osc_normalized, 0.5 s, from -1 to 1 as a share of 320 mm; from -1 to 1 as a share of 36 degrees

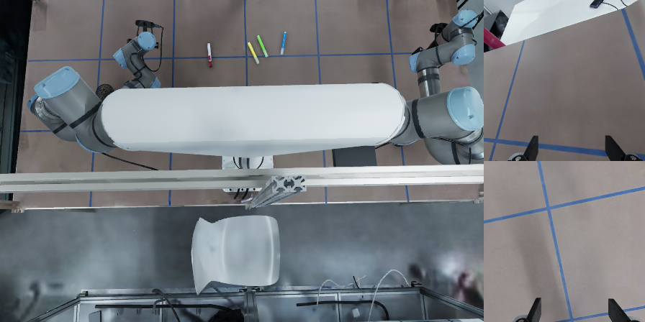R 419 -833 213, -12 1 -99, -21 -98 1, 88. L 631 526 104, 43 34 -83, 4 -93 -36, 87. Camera -269 26 1637, 18 0 -98, -3 -100 -1

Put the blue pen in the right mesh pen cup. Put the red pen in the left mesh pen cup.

[0.000, 0.000, 0.000, 0.000, 0.000, 0.000, -1.00, -0.081, -0.477, -0.083, -0.228, -0.245, -0.029, -0.99]
